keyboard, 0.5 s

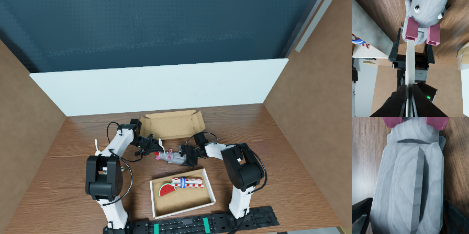R 29 850 382, -65 75 7, 11 0 99, 75. L -94 717 378, 80 60 -3, -2 7 100, 7. Camera 872, -2 76 65, 100 2 0

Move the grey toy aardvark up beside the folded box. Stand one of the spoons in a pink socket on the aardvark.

R> r1 w1 i1 z17 L> x7
